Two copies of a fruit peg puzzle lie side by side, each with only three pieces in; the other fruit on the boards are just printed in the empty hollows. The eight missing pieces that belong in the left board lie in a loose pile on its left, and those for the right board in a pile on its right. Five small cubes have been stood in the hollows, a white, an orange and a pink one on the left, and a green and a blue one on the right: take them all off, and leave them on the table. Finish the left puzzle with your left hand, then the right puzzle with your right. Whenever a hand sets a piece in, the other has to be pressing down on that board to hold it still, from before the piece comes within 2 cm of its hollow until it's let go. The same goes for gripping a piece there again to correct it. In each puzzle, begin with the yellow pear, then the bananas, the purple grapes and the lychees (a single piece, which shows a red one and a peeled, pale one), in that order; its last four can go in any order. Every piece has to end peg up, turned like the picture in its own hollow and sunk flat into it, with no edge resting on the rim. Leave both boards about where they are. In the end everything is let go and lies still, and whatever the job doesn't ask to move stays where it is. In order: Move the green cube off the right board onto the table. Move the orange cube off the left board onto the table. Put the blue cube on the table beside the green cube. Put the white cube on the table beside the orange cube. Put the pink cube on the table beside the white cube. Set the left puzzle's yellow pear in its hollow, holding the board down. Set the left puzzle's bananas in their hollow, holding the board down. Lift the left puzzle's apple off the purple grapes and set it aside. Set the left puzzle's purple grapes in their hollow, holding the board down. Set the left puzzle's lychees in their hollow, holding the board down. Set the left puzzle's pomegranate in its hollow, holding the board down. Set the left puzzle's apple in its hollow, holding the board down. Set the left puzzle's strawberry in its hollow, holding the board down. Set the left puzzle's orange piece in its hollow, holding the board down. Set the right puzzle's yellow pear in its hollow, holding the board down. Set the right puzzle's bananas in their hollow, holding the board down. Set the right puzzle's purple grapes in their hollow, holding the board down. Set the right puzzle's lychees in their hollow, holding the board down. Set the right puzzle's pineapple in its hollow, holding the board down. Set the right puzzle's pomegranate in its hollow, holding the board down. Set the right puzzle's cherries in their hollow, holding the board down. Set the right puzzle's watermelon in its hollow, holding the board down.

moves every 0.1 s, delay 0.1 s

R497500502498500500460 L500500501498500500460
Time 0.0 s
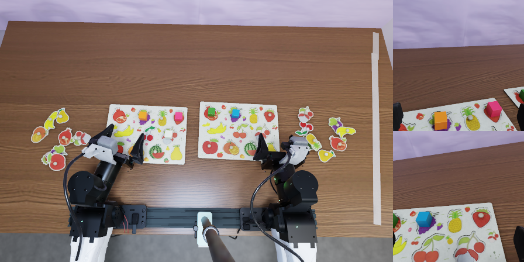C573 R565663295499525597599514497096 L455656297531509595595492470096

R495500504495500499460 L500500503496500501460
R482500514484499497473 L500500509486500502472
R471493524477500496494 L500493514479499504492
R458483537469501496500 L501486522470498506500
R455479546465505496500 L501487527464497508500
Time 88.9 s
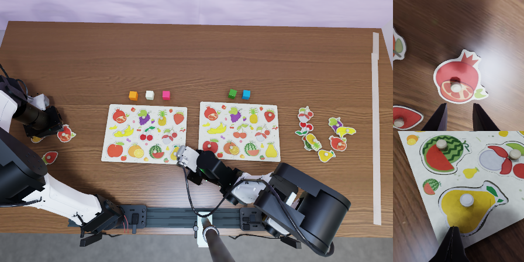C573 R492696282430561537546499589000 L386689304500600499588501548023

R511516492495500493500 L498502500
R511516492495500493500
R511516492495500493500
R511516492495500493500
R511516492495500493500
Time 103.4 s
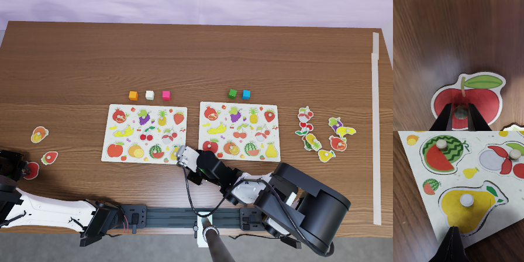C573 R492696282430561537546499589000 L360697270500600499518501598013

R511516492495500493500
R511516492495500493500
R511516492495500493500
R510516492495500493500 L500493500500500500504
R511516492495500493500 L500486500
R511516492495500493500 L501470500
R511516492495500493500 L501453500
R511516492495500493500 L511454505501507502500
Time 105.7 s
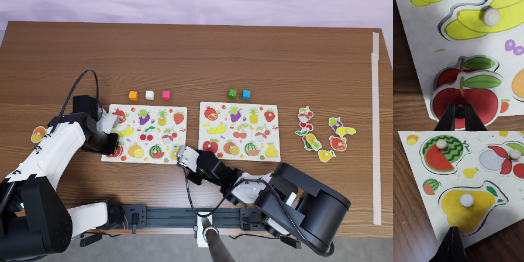C573 R492696282430561537546499589000 L431692289499600500599501487011

R511516492495500493500 L499503509505502501500
R511516492495500493500 L500500507504501501500
R511516492495500493500 L500499504
R511516492495500493500 L500499502
R511516492495500493500
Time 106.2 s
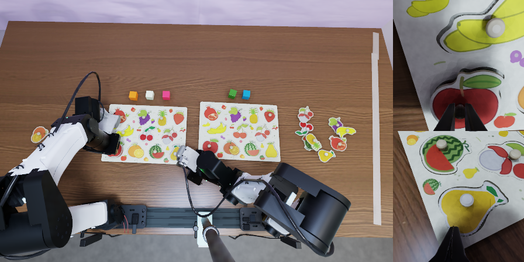C573 R492696282430561537546499589000 L431695291499600502599501485011

R511516492495500493500
R511516492495500493500
R511516492495500493500
R511516492495500493500 L500499501
R511516492495500493500 L500498501
R511516492495500493500 L500498501
R511516492495500493500 L500498501
R511516492495500493500
R511516492495500493500
R511516492495500493500
R511516492495500493500
R511516492495500493500
R511516492495500493500 L500501501
R511516492495500493500 L500501501499500500500
R511516492495500493500
R511516492495500493500
R511516492495500493500
R511516492495500493500 L500501502
R511516492495500493500 L500501502
R511516492495500493500 L500501502
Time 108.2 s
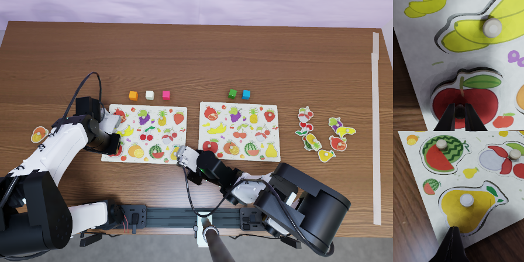C573 R492696282430561537546499589000 L432695291499600502599502485011

R511516492495500493500 L500500502
R511516492495500493500 L500499502
R511516492495500493500
R511516492495500493500
R511516492495500493500
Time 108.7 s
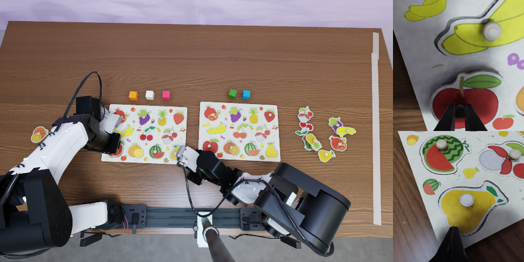C573 R492696282430561537546499589000 L432695291499600503599502485011

R511516492495500493500
R511516492495500493500 L500502499
R511516492495500493500 L500504498498500500500
R511516492495500493500 L500505497
R511516492495500493500 L500506496497500500500
R511516492495500493500 L500503497
R511516492495500493500 L500502498
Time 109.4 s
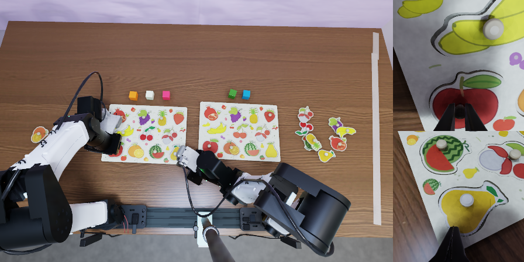C573 R492696282430561537546499589000 L432696291499600500599501484011

R511516492495500493500
R511516492495500493500
R511516492495500493500
R511516492495500493500
R511516492495500493500 L499501498
R511516492495500493500
R511516492495500493500
R511516492495500493500
R511516492495500493500
R511516492495500493500
R511516492495500493500
R511516492495500493500
R511516492495500493500
R511516492495500493500
R511516492495500493500
R511516492495500493500
R511516492495500493500
R511516492495500493500
R511516492495500493500
R511516492495500493500 L501500500500500500514
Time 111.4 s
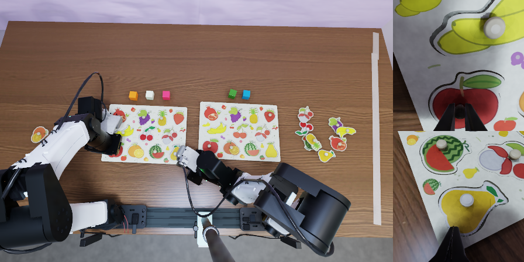C573 R492696282430561537546499589000 L432696291499600500599501484011

R511516492495500493500 L501500500500500500514
R511516492495500493500 L500500500500500500510
R511516492495500493500
R511516492495500493500
R511516492495500493500
R510516492495500493500 L500494500
R511516492495500493500 L500489500
R511516492495500493500 L497473500500497500500
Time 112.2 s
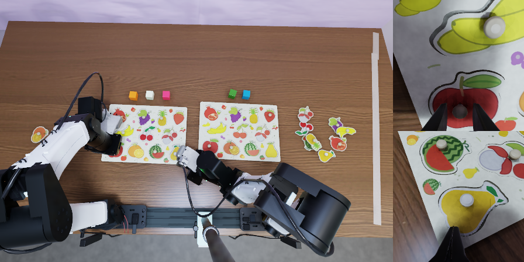C573 R492696282430561537546499589000 L432696290499600499599501484023

R511516492495500493500 L494458501501495500500
R511516492495500493500 L478457502502482500500
R511516492495500493500 L463466496501469500500
R511516492495500493500 L442483486498451499500
R511516492495500493500 L431491483498440498500
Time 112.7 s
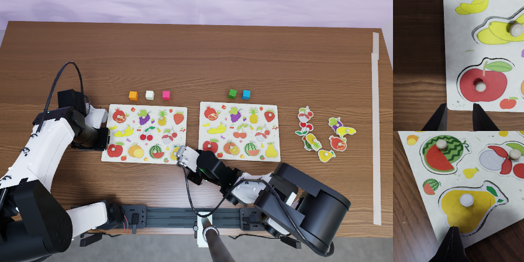C573 R492696282430561537546499589000 L424686291498600501600501505023

R511516492495500493500 L422494486499434499500
R511516492495500493500 L419495489500433499500
R511516492495500493500 L421496491501437500500
R511516492495500493500 L422496491501441501500
R511516492495500493500 L438501493501453500500
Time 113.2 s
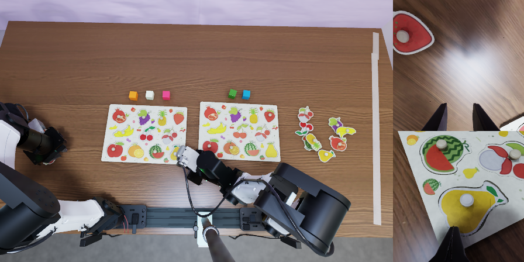C573 R492696282430561537546499589000 L391685285500600499563501578023

R511516492495500493500 L451505495500463500500
R511516492495500493500 L473511497500477500500
R511516492495500493500 L484513500500486500500
R511516492495500493500 L491510501501493501500
R511516492495500493500 L493507501501495501500
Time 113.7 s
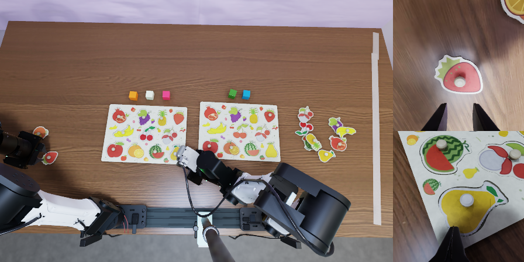C573 R492696282430561537546499589000 L377689283501600499529501596023

R511516492495500493500 L495504500501497501500
R511516492495500493500 L497504498
R511516492495500493500 L498504498
R511516492495500493500 L499503497
R511516492495500493500 L498502498
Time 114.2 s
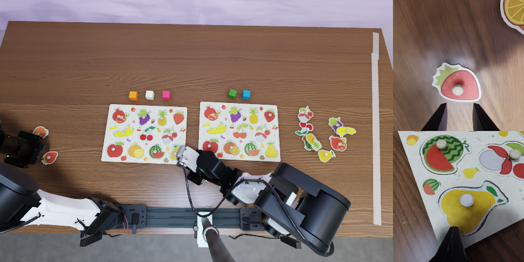C573 R492696282430561537546499589000 L376690283499600500528500596023

R511516492495500493500 L498502497
R511516492495500493500 L499502498
R511516492495500493500
R511516492495500493500
R511516492495500493500
